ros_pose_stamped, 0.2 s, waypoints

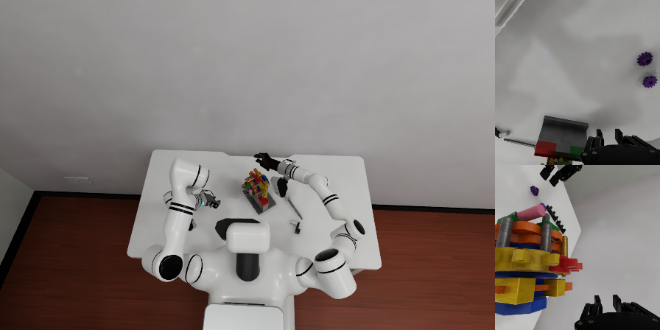R 526 -21 253, 55 73 -40, 32 26 91, 23. L 360 164 154, 40 -31 -86, 61 79 0, 25. Camera -157 -18 1373, 50 3 -87, 4 -100 -2
right_pose: {position: {x: 0.5262, y: -0.0205, z: 0.2530}, orientation: {x: 0.306, y: 0.780, z: 0.525, w: 0.147}}
right_gripper: {position: 0.0230}
left_pose: {position: {x: 0.3596, y: 0.1645, z: 0.1544}, orientation: {x: 0.313, y: 0.912, z: -0.086, w: 0.251}}
left_gripper: {position: 0.0250}

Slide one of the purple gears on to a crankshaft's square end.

right_pose: {position: {x: 0.5262, y: -0.0204, z: 0.2529}, orientation: {x: 0.306, y: 0.780, z: 0.525, w: 0.148}}
right_gripper: {position: 0.0232}
left_pose: {position: {x: 0.3602, y: 0.1893, z: 0.1394}, orientation: {x: 0.311, y: 0.917, z: -0.082, w: 0.237}}
left_gripper: {position: 0.0240}
